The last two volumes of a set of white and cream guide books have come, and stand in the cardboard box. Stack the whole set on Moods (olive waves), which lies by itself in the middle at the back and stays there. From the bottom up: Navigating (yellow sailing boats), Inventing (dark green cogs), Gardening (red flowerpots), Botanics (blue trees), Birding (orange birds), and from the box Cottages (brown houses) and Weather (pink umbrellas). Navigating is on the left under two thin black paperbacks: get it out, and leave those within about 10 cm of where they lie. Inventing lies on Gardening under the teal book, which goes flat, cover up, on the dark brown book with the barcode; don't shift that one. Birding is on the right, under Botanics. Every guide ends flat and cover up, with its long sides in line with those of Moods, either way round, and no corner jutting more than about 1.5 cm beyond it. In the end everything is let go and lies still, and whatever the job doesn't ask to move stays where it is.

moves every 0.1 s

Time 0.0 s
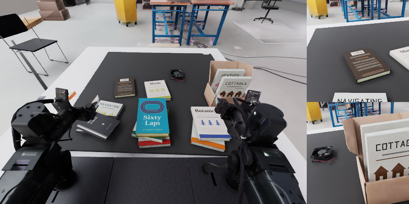C544 R575584344513508599598511486090 L434582345519501598598505481091

R492493500500499500500 L508491500501500499500
R484486500500498501500 L516481501502501498500
R480488500498496502500 L518485501498502497500
R486490500497498503500 L509489502495499497500
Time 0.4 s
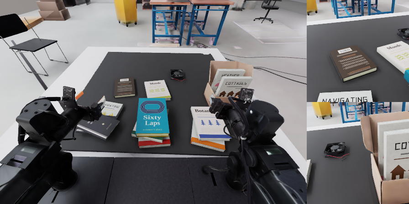C544 R568583345505511599599511494090 L441582345525505597597504475091

R492497500495499504495 L503495503493496496495
R491501500494498504495 L505502503490498496495
R481504501492493505492 L513508503486501495492
R474506501489490506495 L517511503482502494494
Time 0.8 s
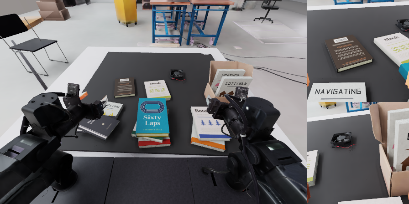C544 R564586345499520598599513498082 L444585346526517595597498474083

R469509502487487507493 L522512503480503493493
R467510502486486508495 L523512503479503492495
R464509503487485509493 L522512503479503492493
R461507503488484510500 L523512503479503491495
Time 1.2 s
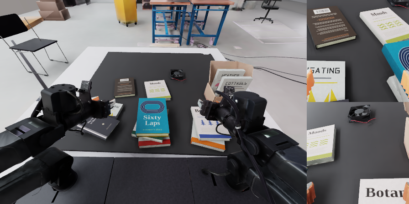C544 R554593346485538592598518508074 L452591347532538587595487471074

R460503504490483510494 L526511502479504491493
R459498506492483511500 L528511501479506491495
R458495507493483512493 L530511501479506490492
R456495507492482512495 L530511500479507490495
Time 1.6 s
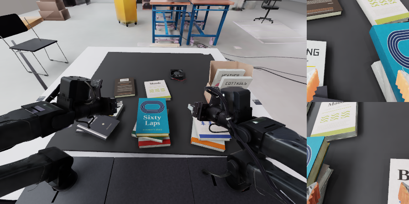C544 R545599346471550581595526518067 L458596348537554576593476471067

R456496507492482512493 L531511499478507490493
R455496507492482512495 L532511499478507490495
R454497506492482512493 L532512498478508490492
R454497506492482512500 L532511498478508490495
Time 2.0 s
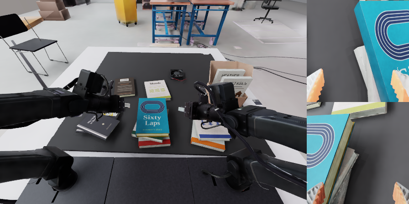C544 R532605347453561564588538528057 L468604349546569556589462474057

R457498505491483512494 L530513496478508491493
R462500504492484511500 L526512496480507492495
R468497503495486510500 L521510495483505493500
R474498501498490508500 L517509494488504494500
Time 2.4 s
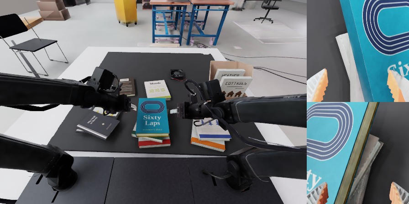C544 R524611348443566549582547532052 L474609349552575540585453477051

R479497500500493506500 L514508494492503496500
R483497501501495505500 L511506496495502497500
R486498502501497504500 L511504498498501497500
R488499502501498503500 L511503499499501497500
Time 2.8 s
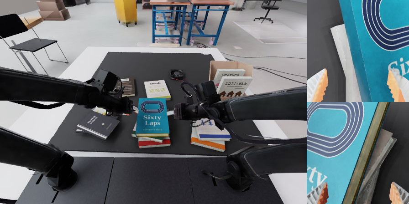C544 R520613347439566544579551534052 L477612348554577534584450479051

R489499501501498503500 L510503499
R490500501501498503500 L508506498
R491502500 L507508498498501499500
R493501500 L505507497
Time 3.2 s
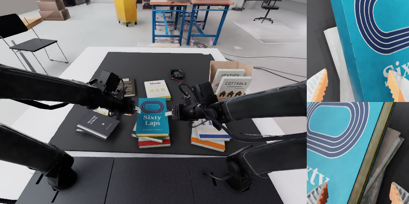C544 R518614347438566542578552535052 L479613348555576533583449479051

R494500500 L503506497
R496499500 L503503497
R497499499 L503502497
R497499499 L502502496
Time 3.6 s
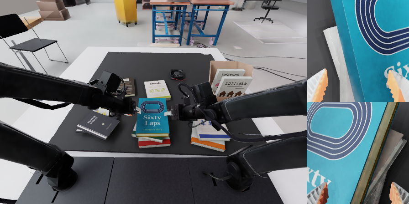C544 R517614347437565543578552535052 L479614348555576533583449479051

R498500498 L502503496
R498499498 L501503497
R498500499 L501503497
R498499500 L500502498
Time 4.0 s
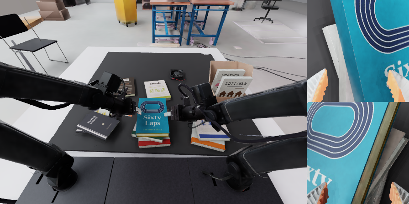C544 R517614347437564543577552536052 L480614347556577532583449479051

hold
hold
hold
hold
R496501500 L504501501
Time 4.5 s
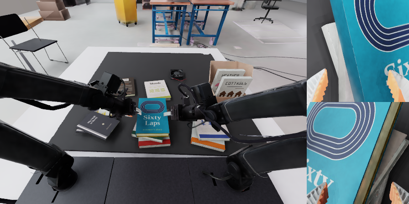C544 R517614347436564543577552536052 L480614347556576532583448479051

R493502500 L507501502
R492501501 L510502503
R493500504 L509500506
R494499507 L509498509
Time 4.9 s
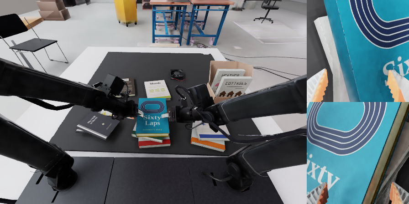C544 R514616345435565540576554537052 L482617346556577529583448479051

R494498508502503499500 L510496511503498499500
R494497509502503499500 L510494512503498499500
R496494510503503500500 L507492512503498499500
R498493511503503500500 L505491512504498500500
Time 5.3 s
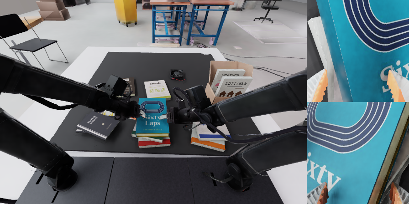C544 R512617345436566539576553536052 L484618346556577529583447480051

R499492511503503500500 L503491510504498500500
R500492510503502500500 L502492509503498500500
R500493510503502500500 L502492509503498500500
R500493509503502500500 L502492509503498500500
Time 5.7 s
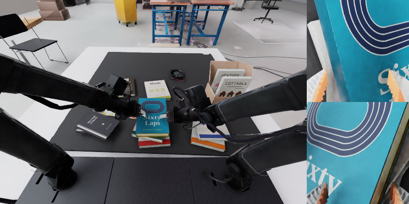C544 R512616345436565540576554536052 L484617347556577530583447480051

R500494508503502499500 L502493508503499500500
R501496506 L501496505
R501498503 L500499502
hold
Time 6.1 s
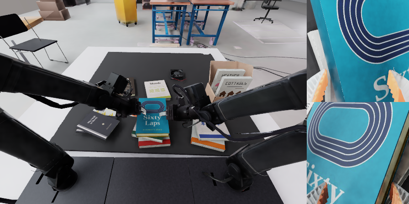C544 R512615347436564543577553536052 L485616349556576532583448480051

hold
hold
hold
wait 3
R496500498 L504499500
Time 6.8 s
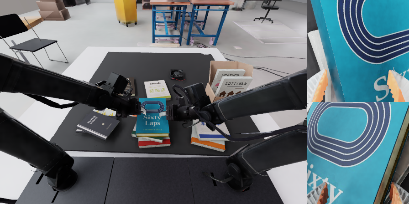C544 R512615347437564543577552536052 L485616349556577532583448480051

R492499498500499501500 L508498500501501499500
R489497497501497502500 L512496499501502497500
R489495497501496504500 L513494499501503496500
R481484497503493508500 L523483500503506490500
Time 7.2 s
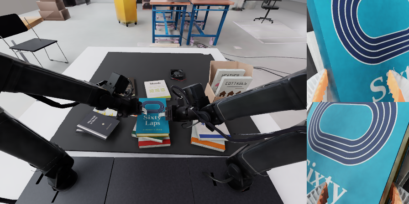C544 R511615347437565542578552536052 L486615349556576532583448479051

R473474497506489512500 L532472501506509485500
R472466501508490513500 L532466504508509485500
R471459505511490514500 L532460508510509484500
R471455506511490514500 L531456508510509484500
R471450506511490514500 L529451508510509484500
R470444506511490514500 L528445508509509484500
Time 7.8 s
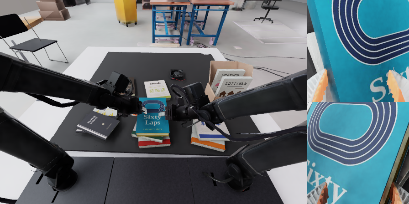C544 R511614347437565542578551536052 L486614349556577532583448479051

R469439507512490515500 L526439507509510483500
R469435507511490515500 L525435506509510483500
R469434506510489514500 L524433504508511483500
R471444503509489513500 L526443501507512484500
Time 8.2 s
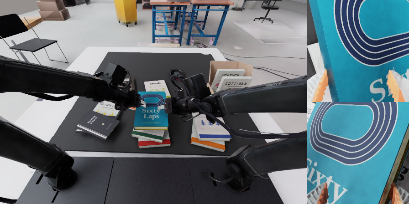C544 R510605349437564544577552537052 L484606352555575535583448480051

R472454501509489513500 L528452498507513484500
R474463498509489513500 L529461495506513484500
R474465498509489513500 L530464494506513484500
R473464499509489513500 L529463496507512484500
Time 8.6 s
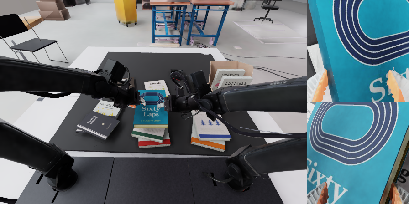C544 R510604350437564544578552536052 L484604352556576534583448479051

R473464499509489513500 L529463497507512484500
R473464499509489513500 L529463497507512484500
R473463499509489513500 L529463497507511484500
R473463500510489513500 L529463497507511484500
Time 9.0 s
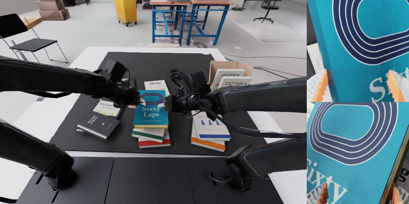C544 R510604349437564544578552536052 L484604352556576534583448479051

R473463500510489514500 L529463498507511484500
R466469502507487515500 L526467500506512484500
R460475505505484516500 L524472503504513483500
R452471517506484516500 L517476513503513484500
R447463527510485518500 L513480522503513485500
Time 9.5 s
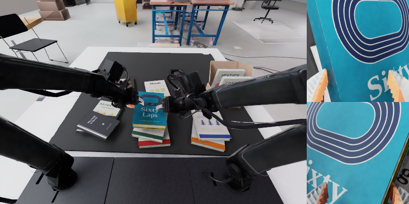C544 R507609352437568539578552534052 L482606354557576532582446480051

R445454535514487519500 L511477528504513486500
R451450527515488519500 L516474518506514486500
R451451527515488518500 L516473515505514486500
R450453528514489517500 L515474515504515486500
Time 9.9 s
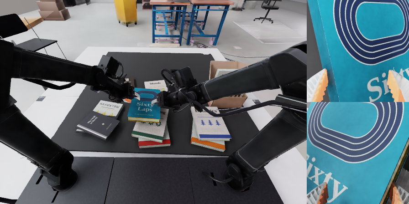C544 R502608360437567539577553535052 L477606364557576532582447480051

R446456534513489516500 L512477521503515486500
R445459534512489516500 L511478522503515485500
R445461531511489515500 L511478520503515485500
R445462529510489514500 L512478518502515485500
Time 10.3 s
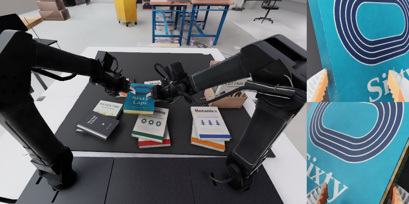C544 R496608369436566540577553535052 L471606373557576532582447480051

R445463528510489514500 L512478518502515485500
R445464527510489513500 L513479518501515485500
R445464527510489513500 L514480517501515485500
R444465526510489513500 L514481516500514485500
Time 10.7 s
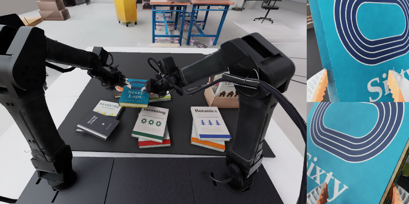C544 R490608380436566541577553534052 L464606384557576532582447479051

R443465525509489513500 L514481515500514485500
R443465524509489513500 L515481515500514485500
R443465524509489513500 L516482514499514484500
R443466523509489513500 L517482514499514484500
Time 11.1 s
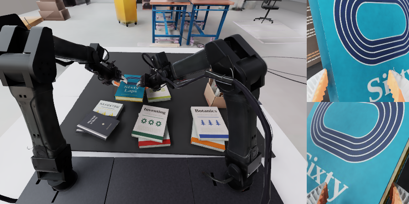C544 R482608392436565541577554534052 L457606397557576533582448478051

R442466522509489513500 L517483514498513484500
R441466521509489512500 L517483513498513484500
R441466521509488512500 L518483513498513484500
R440467520509488512500 L519483512497513484500
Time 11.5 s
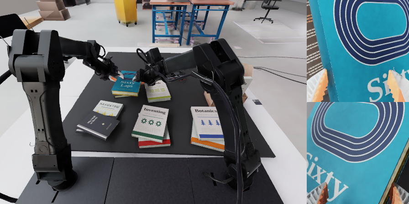C544 R476608403436565542577554534052 L450606408557575533582448477051

R440469519508488512500 L520484512497513483500
R442474517508489512500 L520489511496512483500
R444479516508489511500 L521494510496512483500
R446487512507489511500 L524501507496512484500
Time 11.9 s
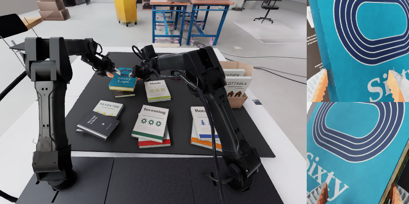C544 R470608413436564543577554534052 L445607417557575533582448476051

R448492511507490510500 L526507504496512484500
R453496509509490511500 L528513504498511485500
R457497509511491512500 L529515505500511485500
R460494504511491512500 L532512501501510485500
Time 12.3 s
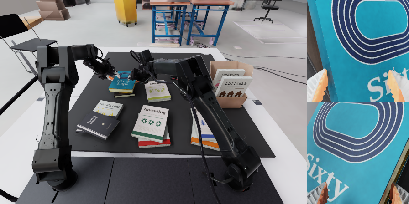C544 R466618419437565542578553533052 L441618423557576530582448476051

R460488504512491513500 L532506499502510485500
R462488498509490512500 L533500494500509485500
R465497491505490510500 L534504488496509486500
R477505493502493506500 L524508488495506490500
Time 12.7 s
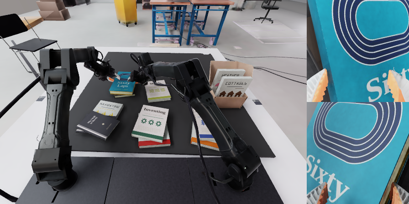C544 R465621421437564544578553533052 L440620425558575532582448475051

R489514497500497503500 L514512490495504493500
R500517501500499501500 L502513492495502495500
R511520504499501499500 L491515494495500498500
R510520504 L492514494495500498500
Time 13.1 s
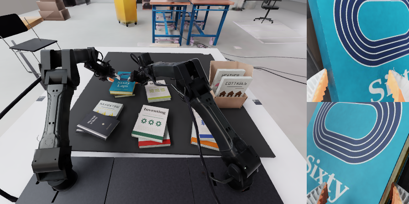C544 R466621421437564544578553533052 L440621426558575531581448474051

R520499502500501499500 L485495492495500499500
R530475502501501499500 L475475492496500500500
R527473502 L478476493497500500500
R518468505503500500500 L485490490495500499500
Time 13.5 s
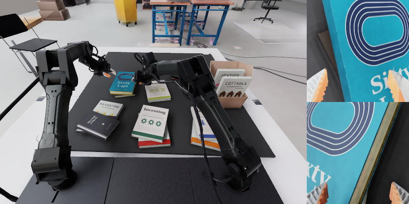C544 R472621420439567543579553530052 L435613428557575535582450473051

R506478503503499501500 L496509484492501498500
R502494498 L501512485492501498500
R500498497 L502511488494501498500
R500497497 L502511489494501498500
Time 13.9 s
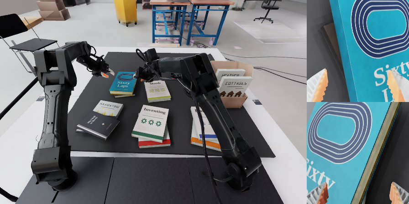C544 R474616422439565545579552531052 L432613426557576532582449475051

R499497497 L502510490495501498500
R500497498 L502507493496501498500
R500497498 L502506496497501498500
R500497499 L502503498
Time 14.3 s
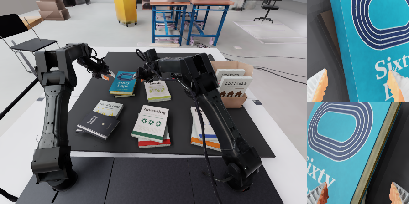C544 R474616421439565544579552532052 L433616423558577528582447477051

R500496500
R500497500 L500495503
L500493504
L500495503
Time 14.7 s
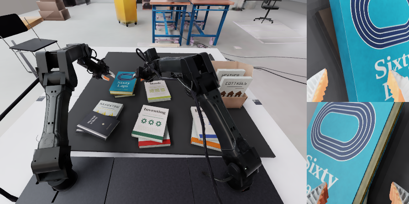C544 R474615421438565544579552532052 L433616423558576528581446477051

L500498502
hold
hold
R498486498501501501500 L498493496503500501500
R496471494 L498487491505500501500
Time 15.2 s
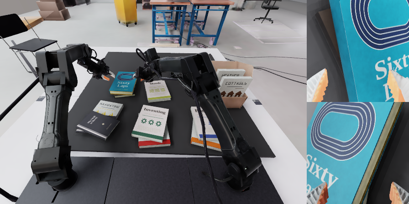C544 R474615421438565544579552532052 L434618422559576527581446477051

R496468494 L498484490506500501500
R490471483499502502495 L497474485507502501500
R486483472495504502495 L495470480507503501500
R482496464493505502495 L494475469503504500493
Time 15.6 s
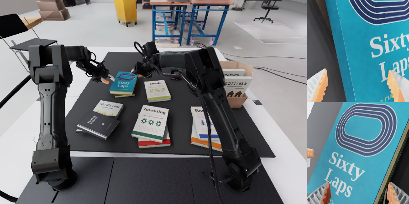C544 R471605415437564544578554532047 L434617415560576525580445476050

R479500465493506503500 L493481463500505499493
R479503468494507504500 L494485462499505499494
R482502471494508504500 L495487460498506498500
R483502471493509504494 L497486459498506498500
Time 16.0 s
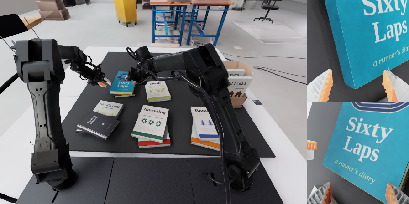C544 R464608401437567539577558525044 L432616404562576519578443474043

R483500471493509504494 L497485459499506498500
R482500469493509505494 L498484455497506498494
R482502468493509504500 L498484452495506498494
R482503469493509504500 L498485452495506498494
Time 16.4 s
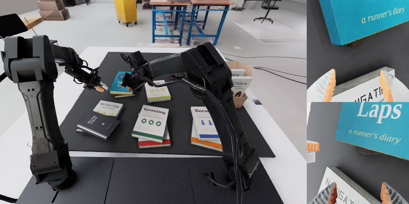C544 R459609389437569536577561518037 L431615393564576513576441472038

R482503470493509504500 L498487452495506497500
R483504469493510504494 L498488453496506497500
R483504469492510504494 L498488454496506497500
R484505470492509503494 L499491457496506498495
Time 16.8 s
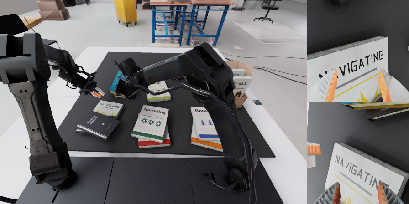C544 R454611376437571532576564509032 L430615380566575506573438472035

R486507474493509502500 L499494461497506498495
R490508481494508501500 L500496467497505498500
R494511486496508500500 L499500474498504499500
R497511491497507500500 L499501480
